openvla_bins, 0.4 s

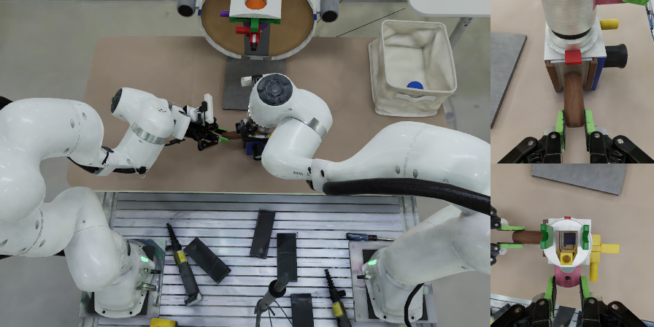R 38 -86 1140, -5 15 99, 98 -16 8, 29. L -66 -83 1245, 75 21 62, 9 91 -41, 24. Camera 1165, -1 -42 -91

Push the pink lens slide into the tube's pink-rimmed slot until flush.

127 124 130 128 128 128 0 128 128 128 128 128 128 0
